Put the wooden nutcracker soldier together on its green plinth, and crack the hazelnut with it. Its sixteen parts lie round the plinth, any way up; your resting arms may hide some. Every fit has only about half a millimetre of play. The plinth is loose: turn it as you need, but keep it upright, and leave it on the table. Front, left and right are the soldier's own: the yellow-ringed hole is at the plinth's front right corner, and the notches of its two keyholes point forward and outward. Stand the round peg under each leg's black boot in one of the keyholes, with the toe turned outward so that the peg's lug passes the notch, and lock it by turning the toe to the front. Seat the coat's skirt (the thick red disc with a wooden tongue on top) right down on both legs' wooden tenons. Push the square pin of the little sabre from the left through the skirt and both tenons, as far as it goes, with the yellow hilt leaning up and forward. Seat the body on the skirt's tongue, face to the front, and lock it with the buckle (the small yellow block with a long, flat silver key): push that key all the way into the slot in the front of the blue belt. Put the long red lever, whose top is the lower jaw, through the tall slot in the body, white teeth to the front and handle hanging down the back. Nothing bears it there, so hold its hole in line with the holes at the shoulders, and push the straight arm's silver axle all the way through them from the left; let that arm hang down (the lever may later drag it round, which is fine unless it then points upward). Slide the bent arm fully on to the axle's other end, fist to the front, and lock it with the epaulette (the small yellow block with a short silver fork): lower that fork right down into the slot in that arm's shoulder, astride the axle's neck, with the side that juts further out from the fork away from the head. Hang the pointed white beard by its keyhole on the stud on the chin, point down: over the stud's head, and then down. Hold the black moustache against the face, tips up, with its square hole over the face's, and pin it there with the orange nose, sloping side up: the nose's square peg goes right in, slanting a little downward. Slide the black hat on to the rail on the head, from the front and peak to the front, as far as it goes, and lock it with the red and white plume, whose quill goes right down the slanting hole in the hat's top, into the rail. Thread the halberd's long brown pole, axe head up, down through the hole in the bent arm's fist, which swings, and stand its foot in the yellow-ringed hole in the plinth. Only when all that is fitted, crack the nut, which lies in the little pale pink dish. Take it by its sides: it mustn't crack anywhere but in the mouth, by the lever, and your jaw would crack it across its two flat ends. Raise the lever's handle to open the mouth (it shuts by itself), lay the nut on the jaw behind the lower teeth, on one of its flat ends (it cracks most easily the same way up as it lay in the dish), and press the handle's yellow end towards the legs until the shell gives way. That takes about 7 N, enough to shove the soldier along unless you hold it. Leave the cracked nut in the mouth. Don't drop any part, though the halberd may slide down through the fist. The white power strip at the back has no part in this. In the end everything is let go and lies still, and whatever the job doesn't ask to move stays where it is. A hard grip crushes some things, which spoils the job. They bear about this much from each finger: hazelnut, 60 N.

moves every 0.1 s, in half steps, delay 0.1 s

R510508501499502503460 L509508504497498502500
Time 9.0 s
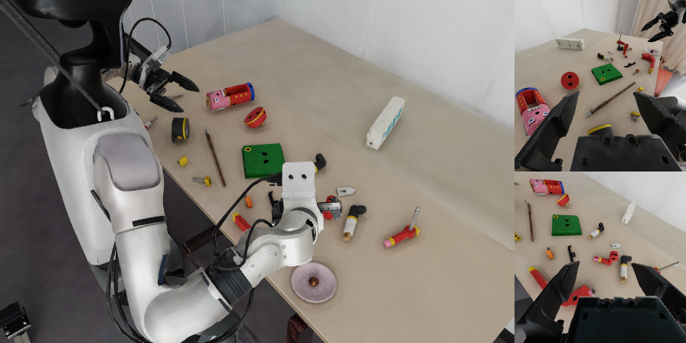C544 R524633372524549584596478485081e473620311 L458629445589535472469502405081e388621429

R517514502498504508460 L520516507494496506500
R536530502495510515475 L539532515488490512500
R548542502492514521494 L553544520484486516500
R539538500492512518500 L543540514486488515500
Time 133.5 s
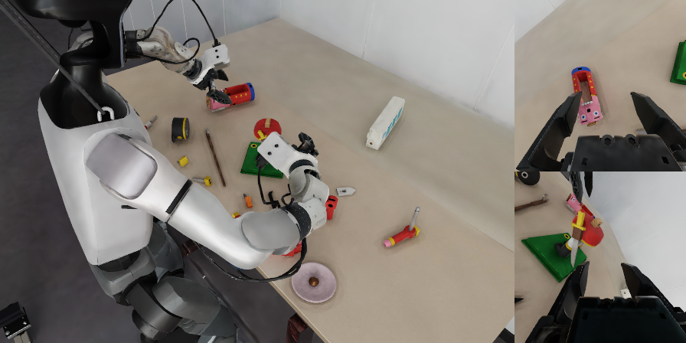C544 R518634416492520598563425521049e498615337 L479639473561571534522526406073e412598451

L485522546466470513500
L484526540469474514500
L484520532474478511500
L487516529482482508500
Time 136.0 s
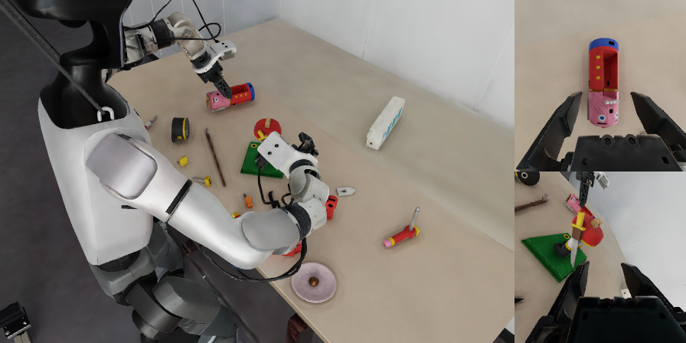C544 R518634416492520598563425520049e498615337 L476647484543588522546499411073e427598451

L511526515
L508526514
L501518513
L502514511
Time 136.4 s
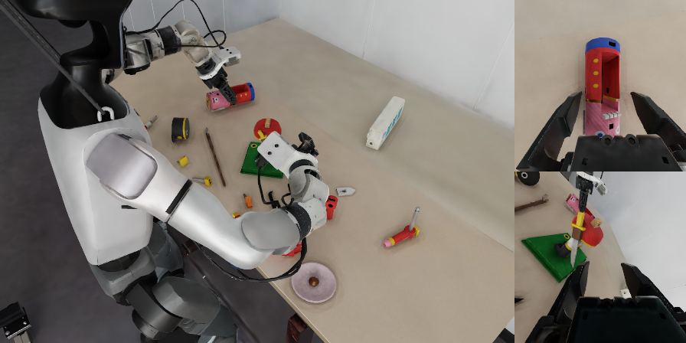C544 R518634416492520598563425520049e498615337 L479651485544587522547499412073e431600450

L503512510
L503514510
L502514511
L501514509
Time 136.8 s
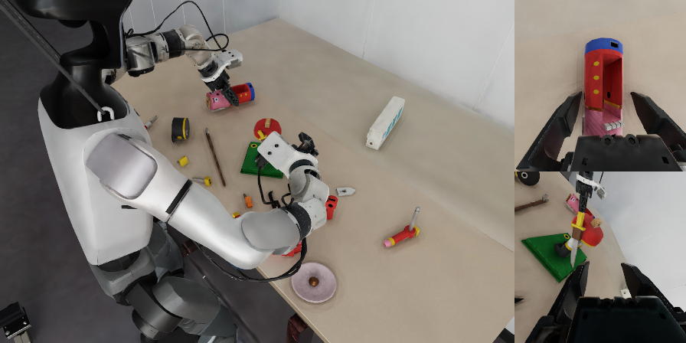C544 R518634416492520598563425520049e498615337 L480654486544587522547499412073e433601449

L502512508
L500508507
L495504507
L496500505504500502465
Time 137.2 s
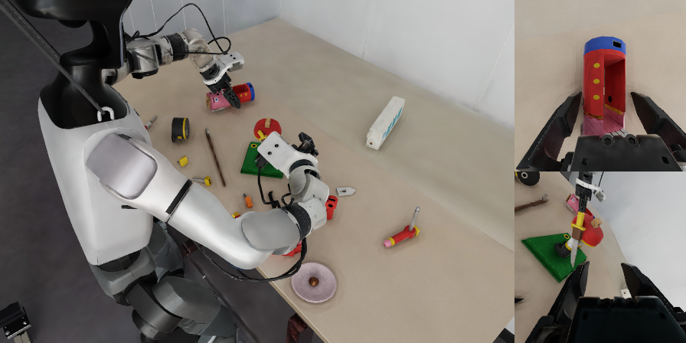C544 R518634416492520598563425520049e498615337 L481656487544587522547499412073e435601449

L495500503504500502465
L497500502504500502478
L495502503501500502487
L497502502500498500486
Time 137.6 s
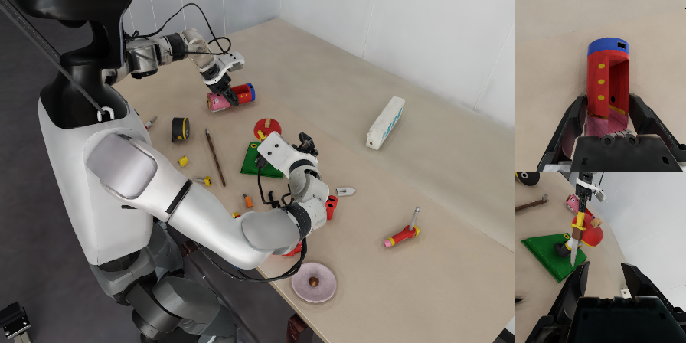C544 R518634416492520598563425520049e498615337 L481655487544587523547500412052e435601449

L497502502501498502486
hold
hold
hold
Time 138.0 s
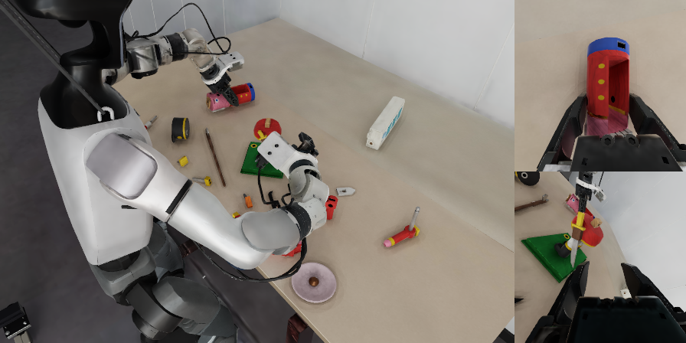C544 R518634416492520598563425520049e498615337 L480655487543587524547501412052e435601449

hold
L498496501
L498492501
L497480499
L500468500
L511454498504506495490
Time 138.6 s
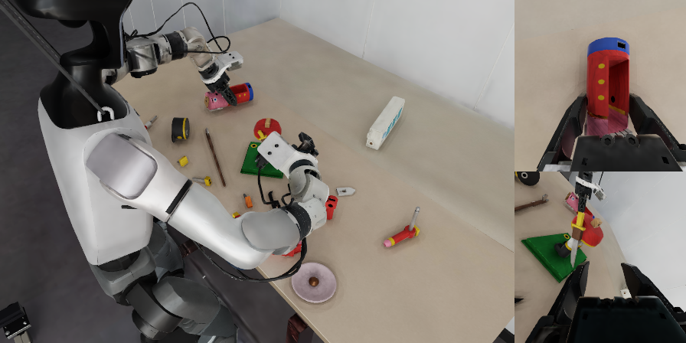C544 R518634416492520598563425520049e498615337 L478654487541588524548502412052e434600449

L521448497508512493490
L527446496514520492490
L534444492520526491490
L539442491527532491490
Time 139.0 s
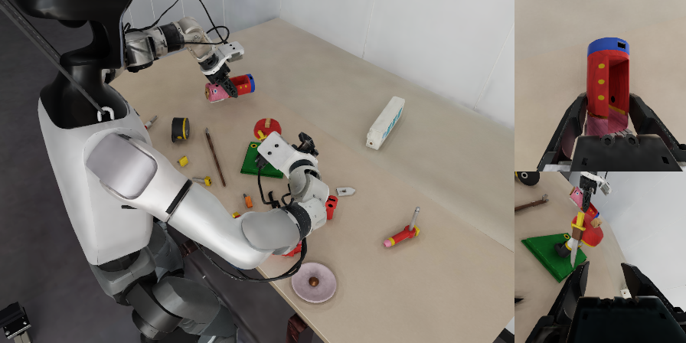C544 R518634416492520598563425520049e498615337 L481647487545586525542505409052e432598450

L544442488531536489490
L548442486531538489490
L548440483532538488490
L550442478532540491490
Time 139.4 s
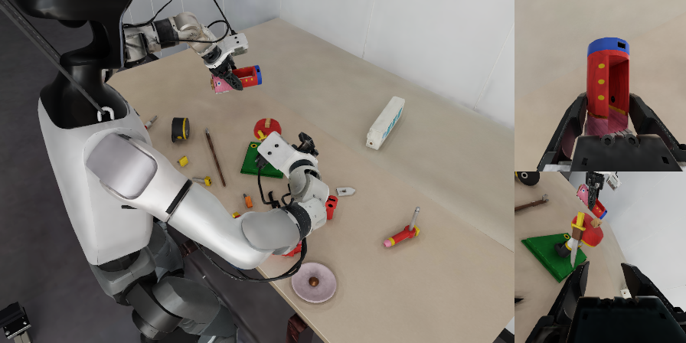C544 R518634416492520598563425520049e498615337 L486639485553579529524518405052e428595451

L549440474531540489490
L548440472531540489490
L545440469529538490490
L544442465530540492490
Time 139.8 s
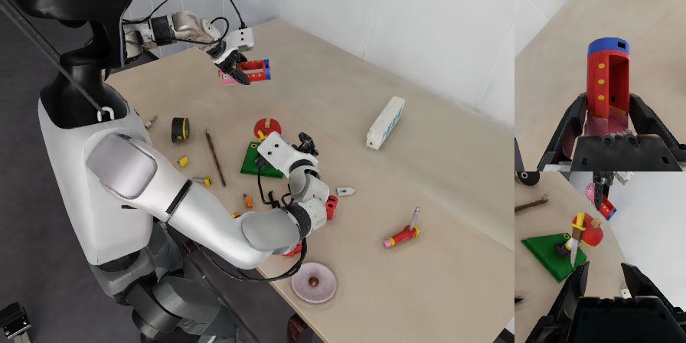C544 R518634416492520598563425520049e498615337 L492632481563573528503534406052e427593452

L542442461530540492490
L540444458530540492490
L539446456530540492490
L537448453531540494490
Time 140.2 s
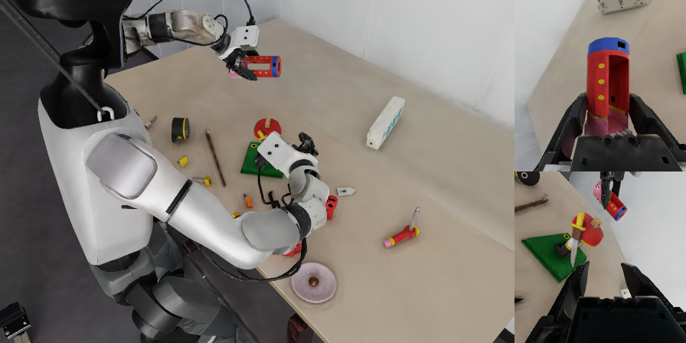C544 R518634416492520598563425520049e498615337 L498625475570567524483549414052e426591452

L535448452531540494490
L531450450531540494490
L528452449531540494490
L524456446532540495490
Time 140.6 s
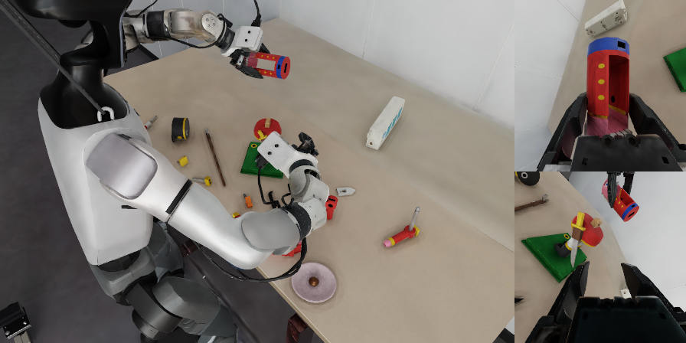C544 R518634416492520598563425520049e498615337 L503619467576563518466562429052e426588451

L524458446532540495490
L522460446533538497490
L522462446533538497490
L517466446533536497490e506498499
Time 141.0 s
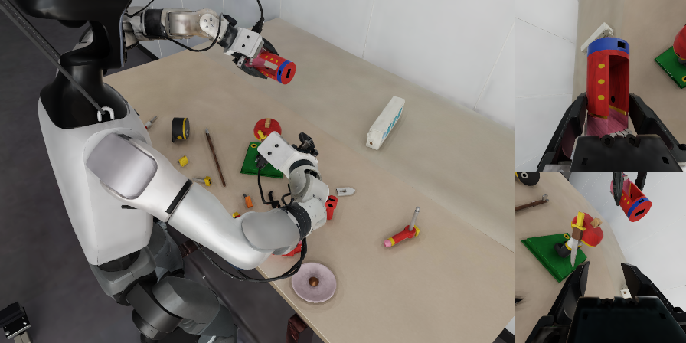C544 R518634416492520598563425520049e498615337 L506614459579560511452572451052e427586451

L514470445533538497490e506500499
L513466444533538497490
L513466444535538496490
L511472447536536498490
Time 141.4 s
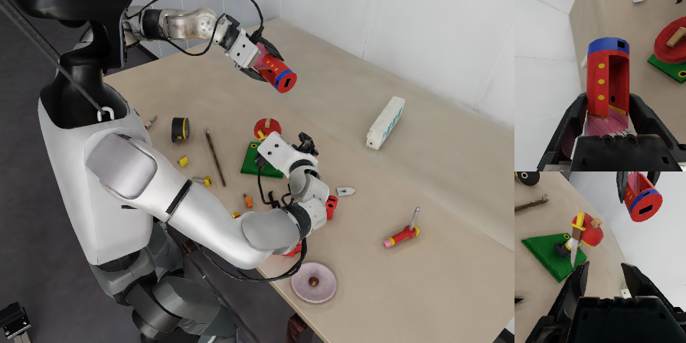C544 R518634416492520598563425520049e498615337 L508611449580560504442579480052e428585451

L507480449535534500490
L504482451537534499490
L503484454537534499490
L503486457537532499490
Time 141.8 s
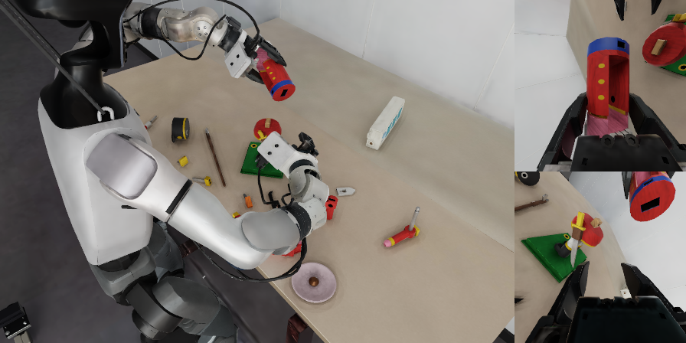C544 R518634416492520598563425520049e498615337 L508609441579561499439579508052e429583450

L502486460537532499490
L501488462539530500490
L500490465539530500490
L500492468541528499490
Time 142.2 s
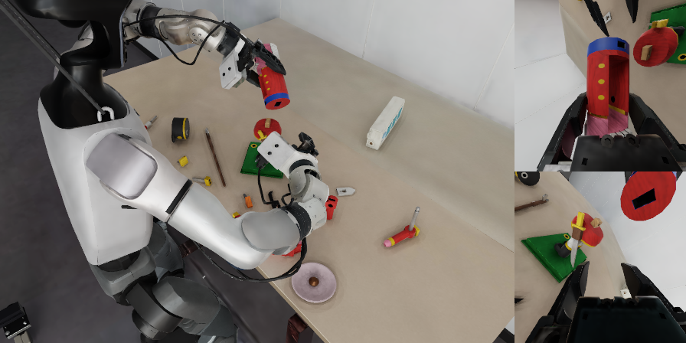C544 R518634416492520598563425520049e498615337 L507609436578563499441574533052e430581450

L498492473541528499490
L499494475541528499490
L499494478541526499490
L499494482542524496490
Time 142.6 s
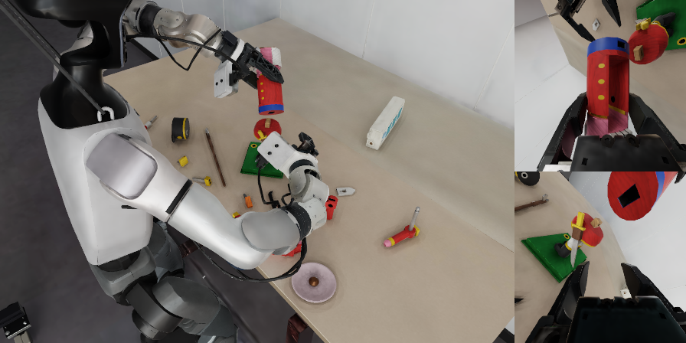C544 R518634416492520598563425520049e498615337 L507609431577564501447562558052e431579449

L500494484542524496490
L500494488544522495490
L501494490545522497490
L503492494545520494490e511502498
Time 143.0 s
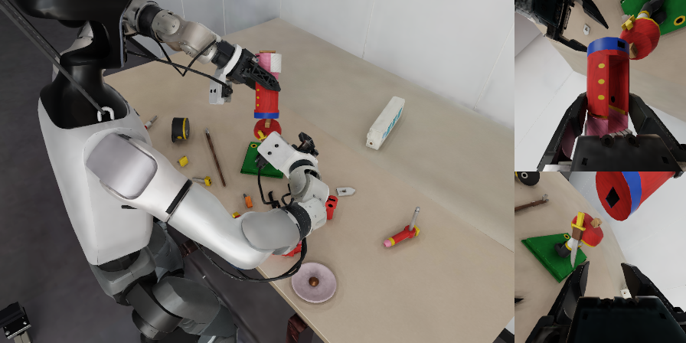C544 R518634416492520598563425520049e498615337 L506609428577563506458543580052e432578448

L504492495545518494490e511502498
L507486500546518492490
L510482501547518489490
L510488506543514491490
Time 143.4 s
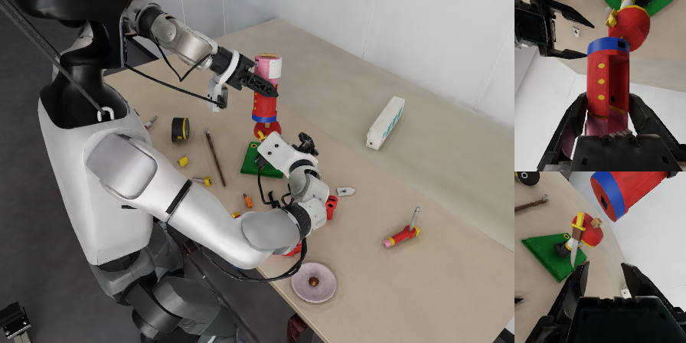C544 R518634416492520598563425520049e498615337 L506609428580559513469521593052e433578448

L510492506541514490490
L510496506532510491490
L507500505523506491490
L508500502515504494490
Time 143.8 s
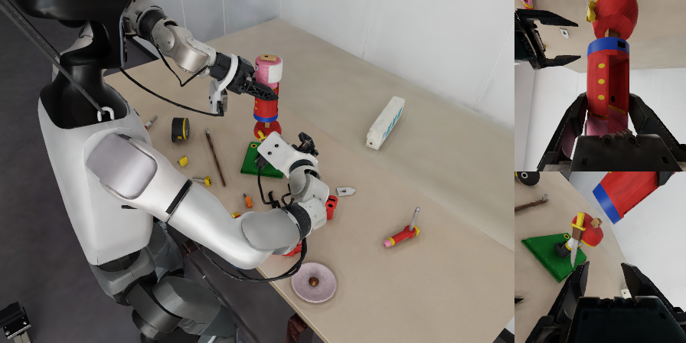C544 R518634416492520598563425520049e498615337 L506610428582554518476504597052e434578448

L505502501509500495490
L507500500504500495490
L507498500
L507492500
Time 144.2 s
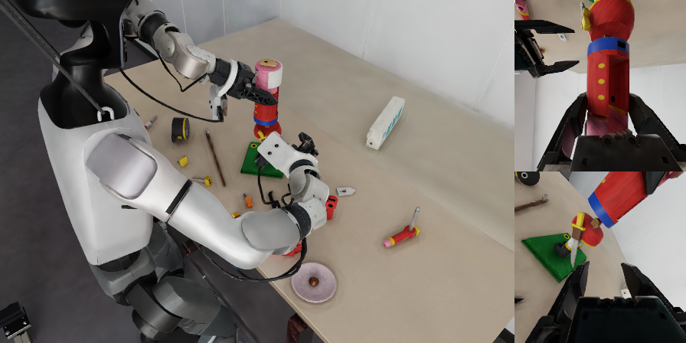C544 R518634416492520598563425520049e498615337 L506612429582553519477501597052e435578448

L507490500
L507490500
L507490500
L507490500
L505490501
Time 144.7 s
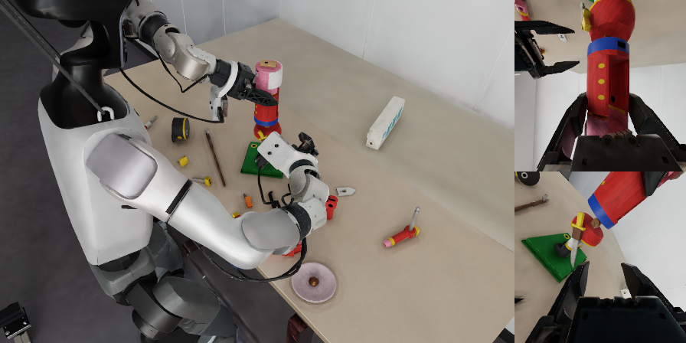C544 R518634416492520598563425520049e498615337 L507612428583553519477501597052e435579448

L504492500
L503494501
hold
hold
